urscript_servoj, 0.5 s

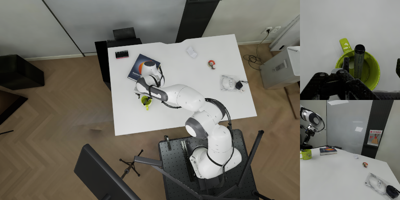R joints 15 39 16 -93 13 113 50, 502 364 163, -42 21 -88, 45 89 -1, 67. Camera 195 376 1469, 22 -4 -98, -17 -98 1
servoj([0.2588, 0.6892, 0.2725, -1.6180, 0.2284, 1.9781, 0.8663])
rq_move(62)

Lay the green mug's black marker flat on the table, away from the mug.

servoj([0.2518, 0.7043, 0.2808, -1.7067, 0.2355, 2.0728, 0.8221])
rq_move(120)
